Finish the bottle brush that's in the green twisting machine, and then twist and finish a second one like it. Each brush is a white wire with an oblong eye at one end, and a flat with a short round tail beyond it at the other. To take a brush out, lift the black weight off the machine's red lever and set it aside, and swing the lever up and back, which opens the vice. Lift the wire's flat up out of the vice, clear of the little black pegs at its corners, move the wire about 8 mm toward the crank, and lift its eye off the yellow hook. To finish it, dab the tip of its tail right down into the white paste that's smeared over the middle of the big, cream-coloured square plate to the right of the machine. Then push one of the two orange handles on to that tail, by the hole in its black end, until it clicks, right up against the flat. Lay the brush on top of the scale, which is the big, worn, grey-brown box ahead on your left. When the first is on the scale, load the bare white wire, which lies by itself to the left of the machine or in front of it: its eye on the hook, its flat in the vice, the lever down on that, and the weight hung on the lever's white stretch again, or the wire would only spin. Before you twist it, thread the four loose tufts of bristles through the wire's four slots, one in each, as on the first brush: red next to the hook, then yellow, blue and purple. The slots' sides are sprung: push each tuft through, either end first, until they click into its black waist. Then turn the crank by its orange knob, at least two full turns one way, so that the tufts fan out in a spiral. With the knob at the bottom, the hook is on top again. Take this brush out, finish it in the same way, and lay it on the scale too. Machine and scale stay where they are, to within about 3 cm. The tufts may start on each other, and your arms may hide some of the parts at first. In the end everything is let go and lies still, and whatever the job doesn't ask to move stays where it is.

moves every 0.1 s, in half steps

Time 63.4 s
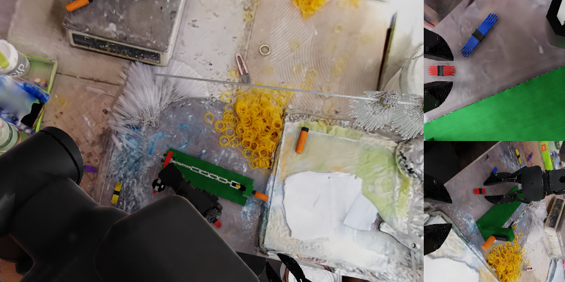C581 R539782219452557566581500559029e557679129 L500805245515598485571500570030e417707234

L502508496e500510530
L503506497e498512540
L501506501
L503504500
L499504499
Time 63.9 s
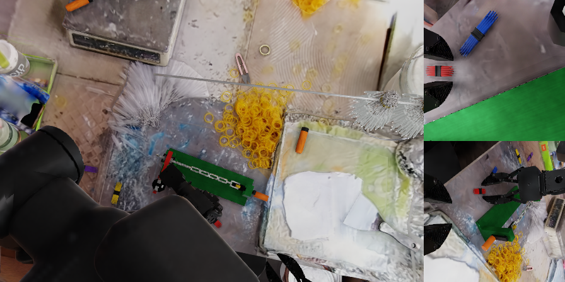C581 R539782219452557566581500559029e557679129 L500806245515598485571500570030e417709239

Le500508535
L500502500e499510541
L504500504
L506500500
L496504498
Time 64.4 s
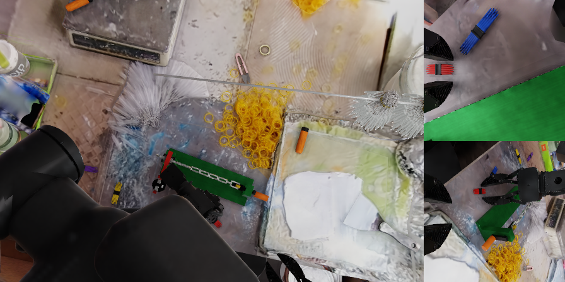C581 R539782219452557566581500559029e557679129 L501806245515598485572499570030e417710243

L496504498e501506534
L496504498e501508540
L498502504
L499502501
L496504501
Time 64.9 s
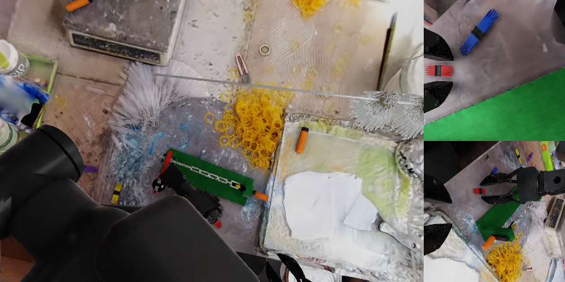C581 R539782219452557566581500559029e557679129 L501807245515598485571500570030e417711247

L496504501e503504530
L499504501e504506531
L500500500
L500500500
hold
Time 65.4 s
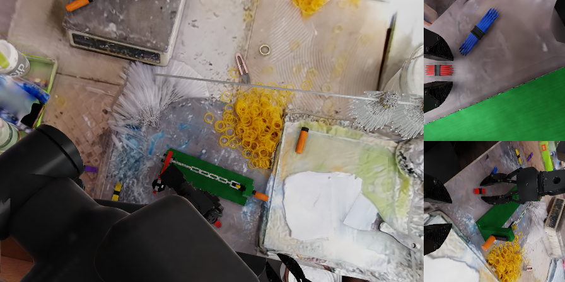C581 R539782219452557566581500559029e557679129 L501807245515598485572500570030e417711250

hold
L497502500500500500469
L497502500500500500469
L499502499500500500479
L499502499500500500485
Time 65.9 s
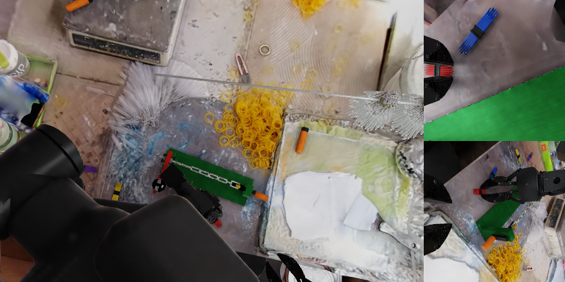C581 R539782219452557566581500559029e557679129 L501807245515598485572499570016e417711251

L499502499500500500485
L497502500500500500485
hold
L497494500
L499488501
L503464503511510498490
L501446504522518494490
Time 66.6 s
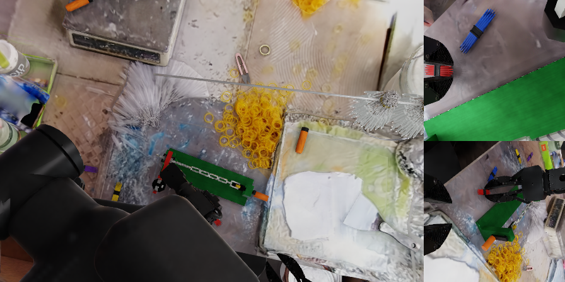C581 R539782219452557566581500559029e557679129 L501802247516598491574494566016e416711252

L507424505534532493490
L505410509546540494490e484496528
L515402514553548493490
L514400522557550497490
L518406535559550503490
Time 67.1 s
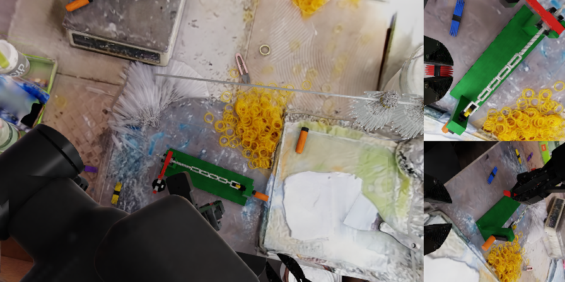C581 R539782219452557566581500559029e557679129 L502779253522593529593471524016e413710258

L520412544561548507490e491498505
L524430562562544515490e492496494
L519450569561538520490
L523478573558532520490
L520504570554528521490e511504498
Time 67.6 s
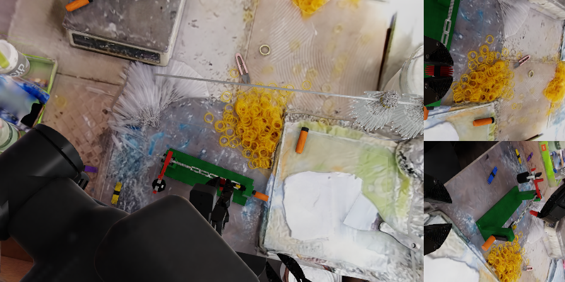C581 R539782219452557566581500559029e557679129 L508765269528569567596486475016e413710259

L516524553540520518490e508504482
L507536532526512514490
L500532508514506509490
L500520500506502503490e498498462
L504508496e493496463
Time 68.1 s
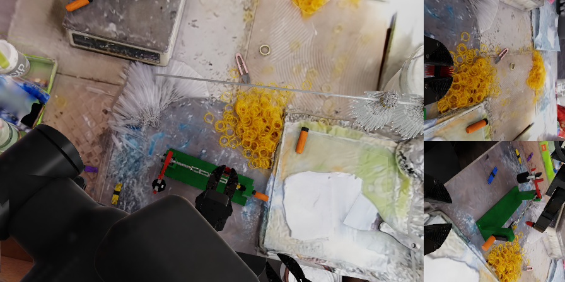C581 R539782219452557566581500559029e557679129 L510771275529559576594499465016e415711255

L493508495
hold
hold
hold
L499504496500500500508
L497506494500500497500
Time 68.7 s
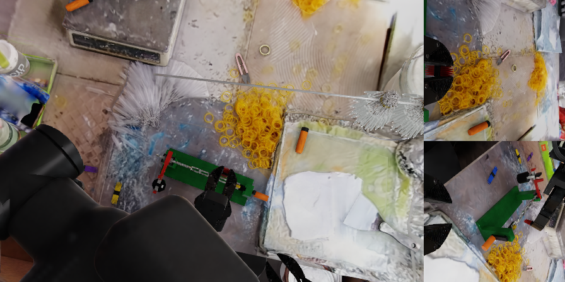C581 R539782219452557566581500559029e557679129 L510772275528559576594499466016e415710252

L496514490e492494467
L495518488499498496500e492492459
L489522488
L490522492
L494520487
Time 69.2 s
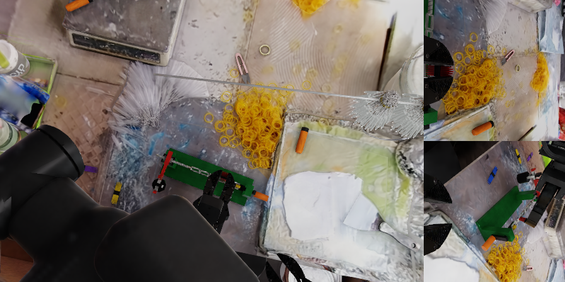C581 R539782219452557566581500559029e557679129 L509776273529558576594497467016e414710246

L494522481
L493522480e501496472
L493520480e501494472
L492518488
L495516491
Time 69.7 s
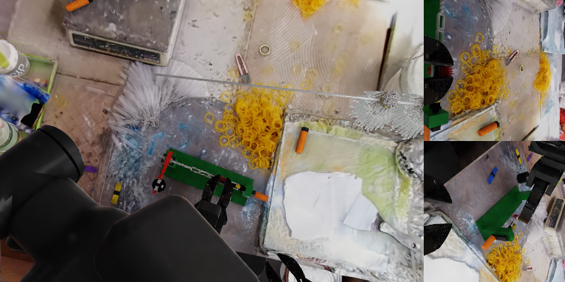C581 R539782219452557566581500559029e557679129 L508780270529558576594496467016e415709242

L496510493
L497506494
L497504494
L497504494
L497504494
L499504496
L499502496
L499502496
L499502496499502501514
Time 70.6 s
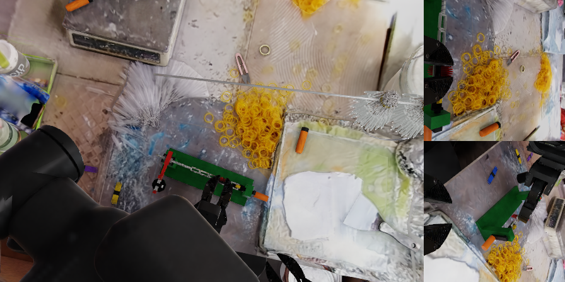C581 R539782219452557566581500559029e557679129 L508781270529558576594497467018e416709242

L499502496499502501507
hold
L496502501
L496502501
L496502501
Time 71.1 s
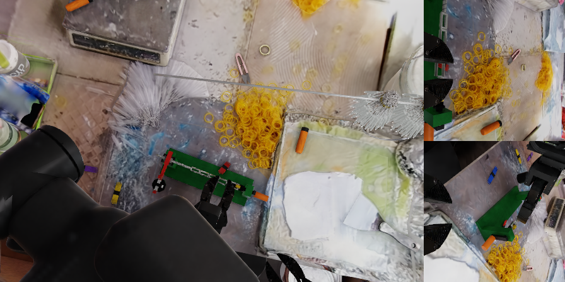C581 R539782219452557566581500559029e557679129 L508781269530558576594496466023e415709242

L496498498
L496494496
L497496497
L504492507
L505494512
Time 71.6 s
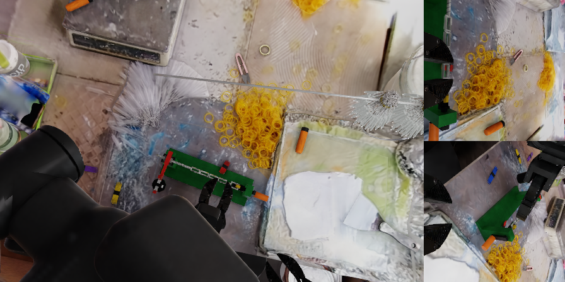C581 R539782219452557566581500559029e557679129 L507781268529559575594497466023e415709242

L506496513
L506496513501498499477
L506496513501498499477
L507494510503500497485
L507494510
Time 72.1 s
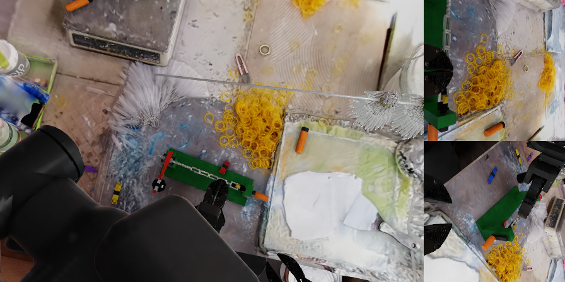C581 R539782219452557566581500559029e557679129 L507781268529560575594497466000e415709242

L507494510
L505492509
L504494507
L503496506
L501498504
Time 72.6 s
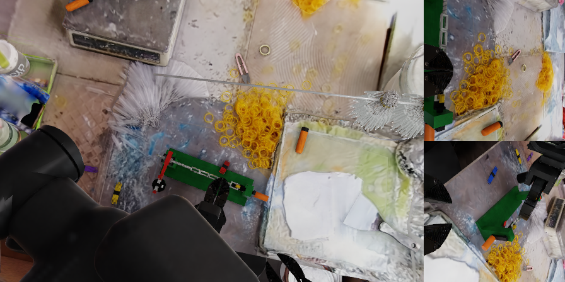C581 R539782219452557566581500559029e557679129 L508781269529559576594497466000e415709243

hold
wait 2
L500496500496500501500
L500492500493500504500
L500478500483500508500
L497470500473502511500
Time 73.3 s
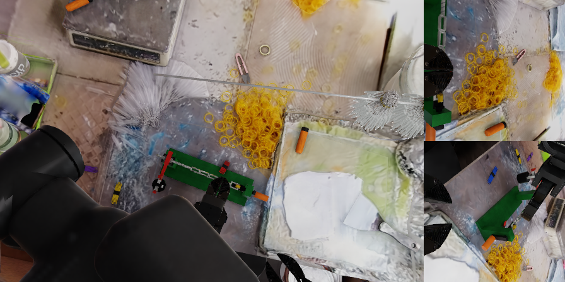C581 R539782219452557566581500559029e557679129 L508778269527567569594498465000e412709246

L498454510469514517500
L495448518469526525500e470494538
L494446538481544530530e479496554
L489452548488556532530
L483464561497570532524
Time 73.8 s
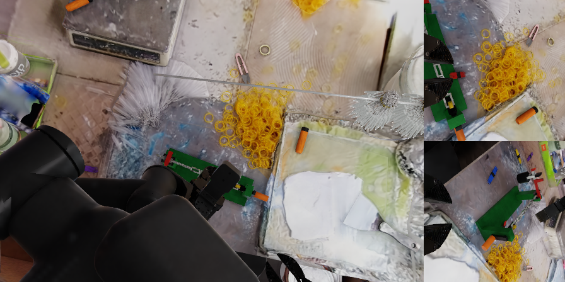C581 R539782219452557566581500559029e557679129 L504769273526587542572512432024e407707261

L489468572504578529509
L482480576507582526500e523486612
L483486574506582524500e526472622
L481496571506580522500
L485504573508582517500
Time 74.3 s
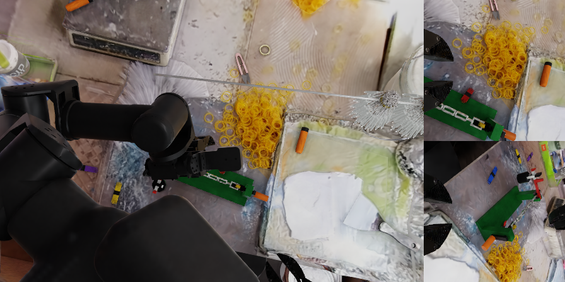C581 R539782219452557566581500559029e557679129 L499767289531593522503522403029e413700294

L489512550509584519500
L493520534512592522500e555380650
L499534511514596525500e588388628
L500546497515600529500e617398602
L504556486517604531500e643406578
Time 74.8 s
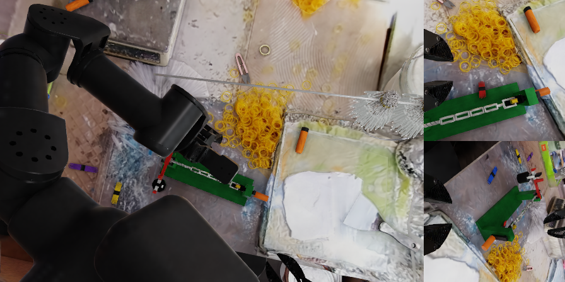C581 R539782219452557566581500559029e557679129 L502773290527596508437524426029e429679320

L507562483518606532500e664410557
L506564486517608531500e670410533
L507560493516602526500e658420508
L507556499510590520500
L512552489505588517500
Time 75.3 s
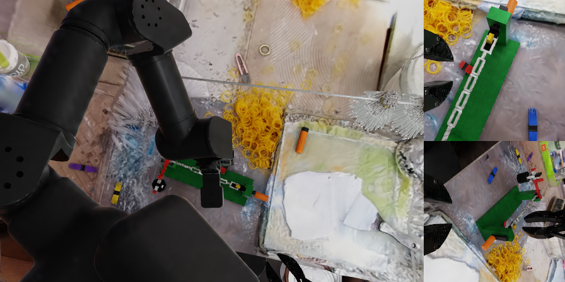C581 R539782219452557566581500559029e557679129 L506787282510600498401510505029e463662325

L513546494503576516500
L513542494501566513500
L511530498501546507500e526512482
L507520502503530506500e502520493
L502512496498512504500
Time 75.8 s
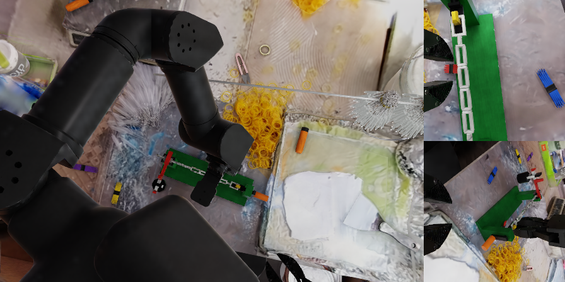C581 R539782219452557566581500559029e557679129 L508795280500600496412501548029e476661319

L503506497
hold
hold
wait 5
L500508497501500499500
L500518497504498496500
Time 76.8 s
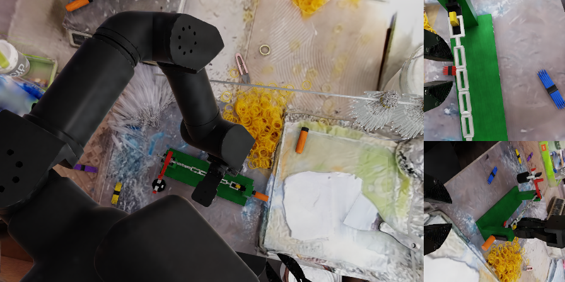C581 R539782219452557566581500559029e557679129 L509796280501600497413502549029e476662319

L499528496504498496500
L497536494504500499500e479546492
L499528499e473542497
L497518497
L500506500500498500471
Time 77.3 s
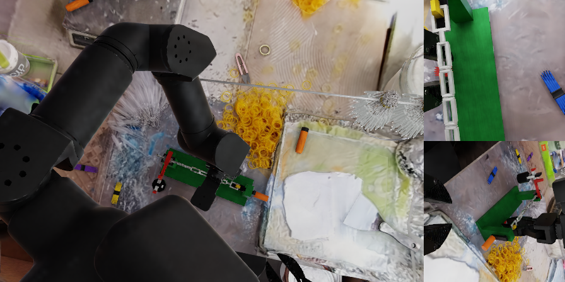C581 R539782219452557566581500559029e557679129 L509802279502600499413502548024e473670317

L500502503500500500471
L500500500500500500480
L500500500500500500486
L499500501500500500486
L499500501500500500486
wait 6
L500494500
L501488501
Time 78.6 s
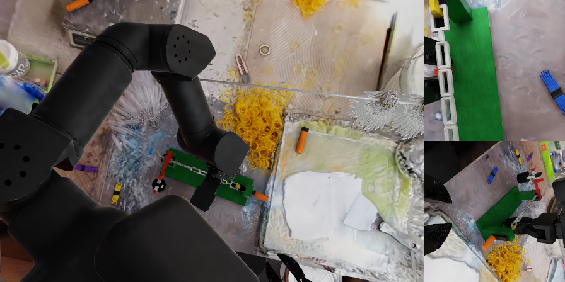C581 R539782219452557566581500559029e557679129 L509802278502600499413502549015e472669318

L503472506500494497490
L504460507499490496490e466488525
L505446506496474493490e443490532
L508438506494458487490
L501434499490442480490
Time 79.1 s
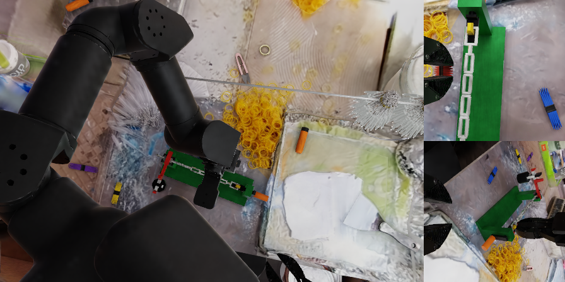C581 R539782219452557566581500559029e557679129 L510790281510599498404510526015e460667324

L501432499489430475490
L497432497483424475490
L500430497480424475490
L498432504476424476490
L500432506473424476490
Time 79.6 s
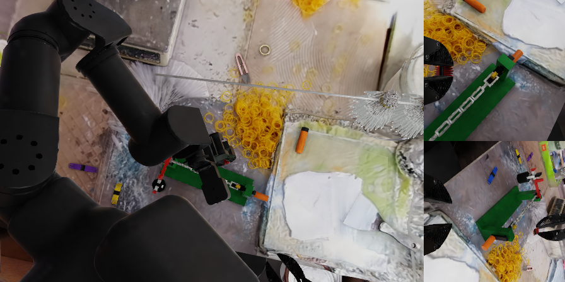C581 R539782219452557566581500559029e557679129 L510772283534594498415530457015e431674324

L498440518469424474490
L497446521466428474490
L494470529469428477490
L499486525469426477490e413524439
L494506511475424482490e437546427
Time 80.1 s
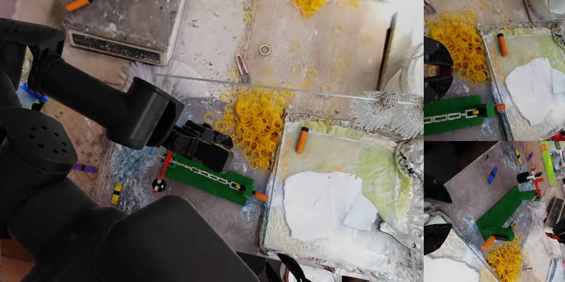C581 R539782219452557566581500559029e557679129 L510763289555584504468525409015e406681311

L490518498484422488490
L495518467489420488490
L495514459493418490490
L493514444495420486490
L494514446497420481490
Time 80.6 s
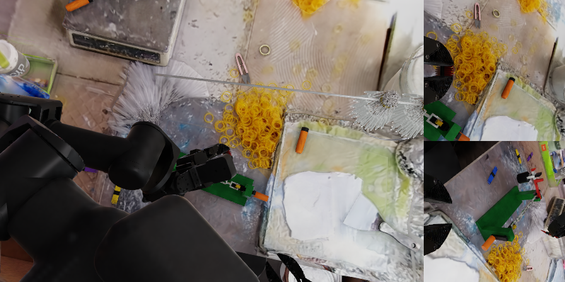C581 R539782219452557566581500559029e557679129 L510764284551575542542521412015e402700282

L490518439498422477490
L492518437500426473490e509528328
L490524439503432470490e518514335
L489528443503438470490
L488532454504456478490
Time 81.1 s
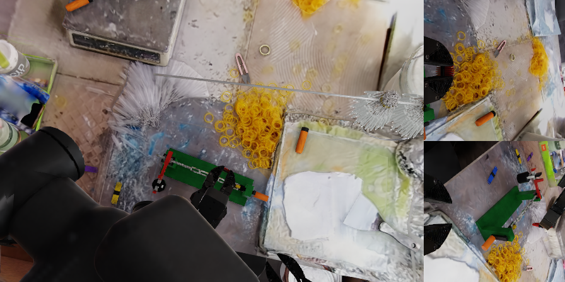C581 R539782219452557566581500559029e557679129 L509767273534561572589504455015e406706246

Re500500500 L493522471500480492490e523502463
L495520483502484493490
L502514493503488492490
L501522489
L500512497
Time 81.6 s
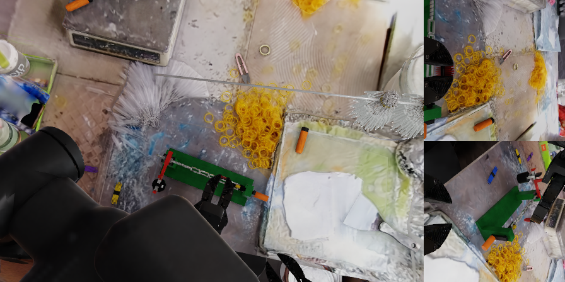C581 R539782219452557566581500559029e557679129 L508771269529558576593500464015e411707239

hold
hold
hold
hold
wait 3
L499504499
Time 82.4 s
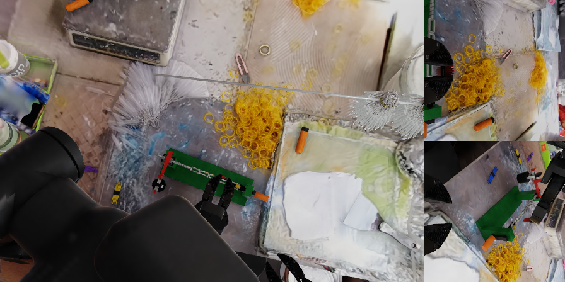C581 R539782219452557566581500559029e557679129 L508772270529558576593500464015e411707239

L496510498501500501490
L494516497
L495520494501500504490
L496524496
L499528499
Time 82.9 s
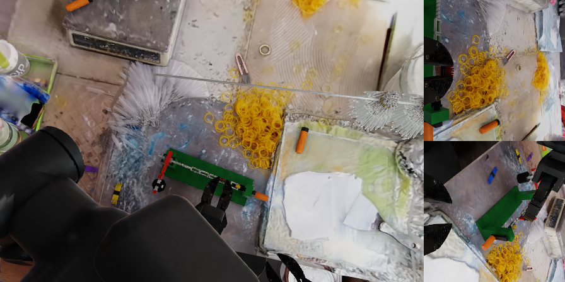C581 R539782219452557566581500559029e557679129 L507776269528558577593502464015e413707238

L499530501
L497530500
L499524499
L499516499
L497508500
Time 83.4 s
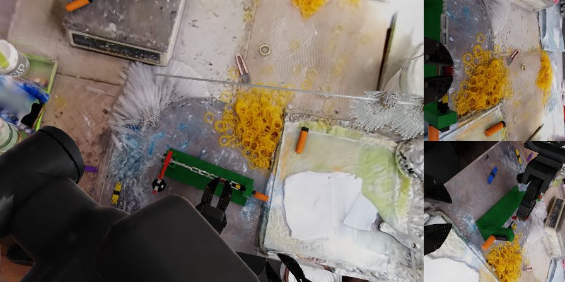C581 R539782219452557566581500559029e557679129 L507781269528558577593502464015e415708238

Le499502511
Le499502511
hold
hold
hold
L499502499500500500514
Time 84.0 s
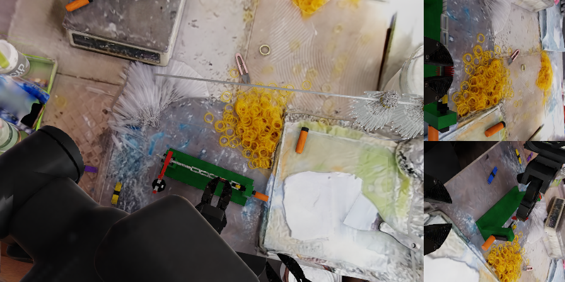C581 R539782219452557566581500559029e557679129 L507782269528558577593502464015e416709239

L499502499500500500508
L499500499500500500506
hold
L501496501496500501500
L501492501491500502500
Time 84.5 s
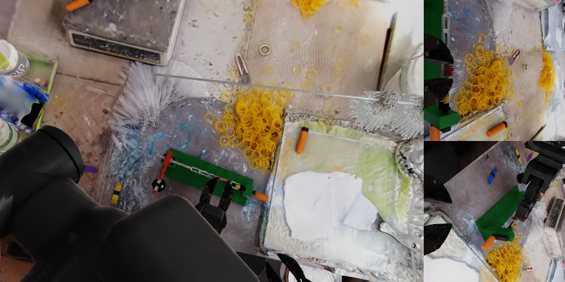C581 R539782219452557566581500559029e557679129 L507781268528560575593502464022e415708240

L501480501481500506500
L497472500474498510500
L488464514461496511500
L473466521448496514500
L447470545441494515508
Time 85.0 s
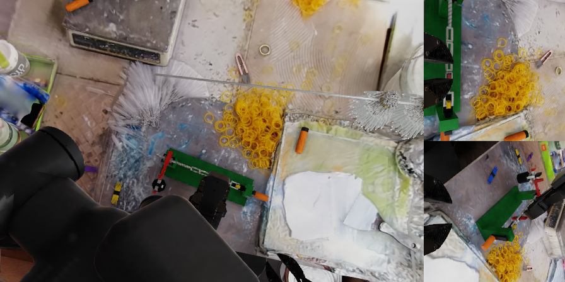C581 R539782219452557566581500559029e557679129 L502777269517586548594501465023e407707246

L426480561435492515508
L403480571443490514506e456484547
L392474568447490513500e451476553
L380464546460490512500
L377456519468492510500
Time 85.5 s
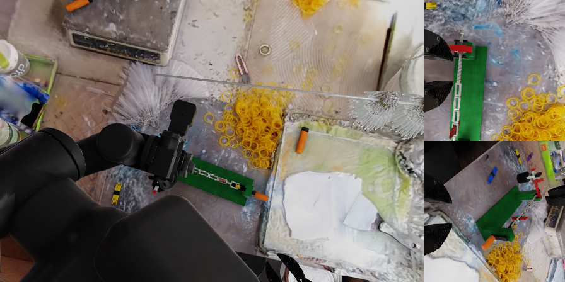C581 R539782219452557566581500559029e557679129 L477770278505600500596495472029e394700259

L375474486471496510500
L368492473473496511500e401398554
L372530465471496513500e418400558
L374558468472498514500
L388590469470496514500
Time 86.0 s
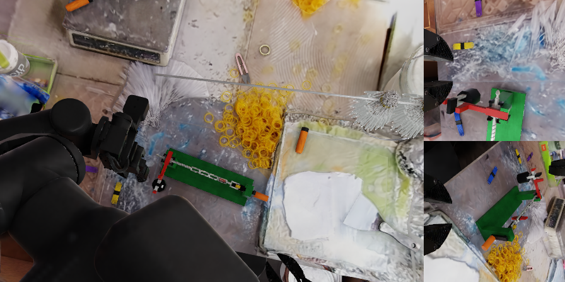C581 R539782219452557566581500559029e557679129 L448776270498596474597496476029e377682270

L404610474470494514500
L429610484474496513500e531528537
L450600489478496512500e543542536
L472572496485498508500
L486550496488498505500
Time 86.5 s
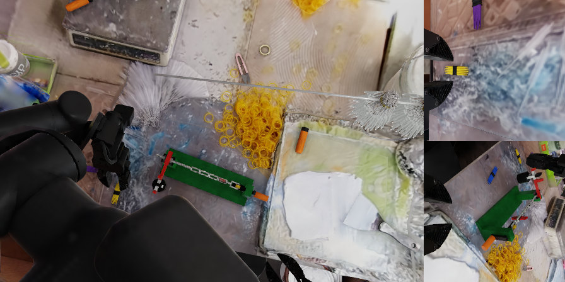C581 R539782219452557566581500559029e557679129 L433798266490589455598500479029e383688277

L497524500
L501510501
hold
hold
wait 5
L499504499
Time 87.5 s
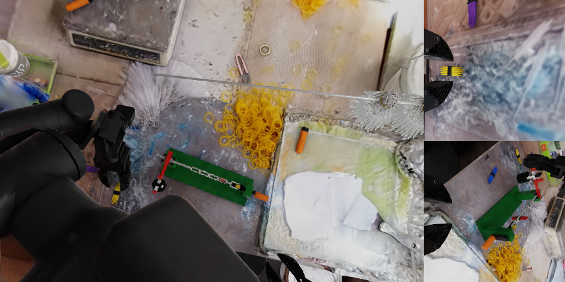C581 R539782219452557566581500559029e557679129 L433801266490588453598500479029e386690278

L499510496501502499500
L497514494
L499514493500502500500
L499514496
L500512494500502500500
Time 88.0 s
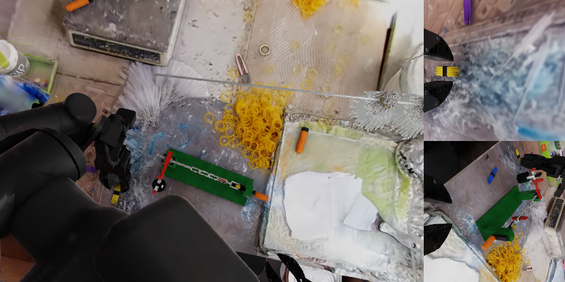C581 R539782219452557566581500559029e557679129 L433804265490588454597500478029e387691277

L500508497
L500506497
L500506500
L499504499
L500502500
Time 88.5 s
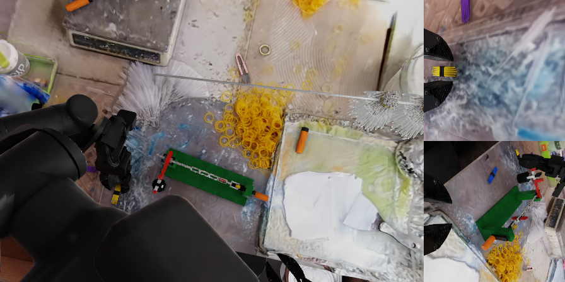C581 R539782219452557566581500559029e557679129 L433806265489588454597500477029e388692277

L500502500
hold
L500502500
L500502500
L500502500
L500502500
L500504500
hold
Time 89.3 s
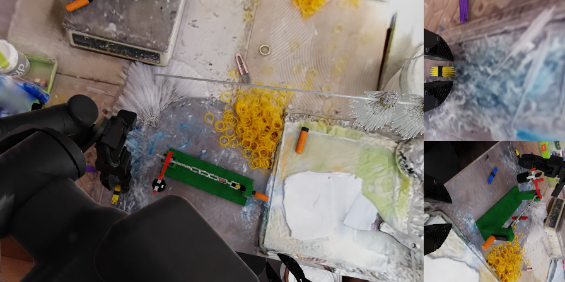C581 R539782219452557566581500559029e557679129 L433806265489588454597500477029e388693277

hold
L500500500
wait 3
L500500500500500500470
L500500500500500500470
L499500501500500500479
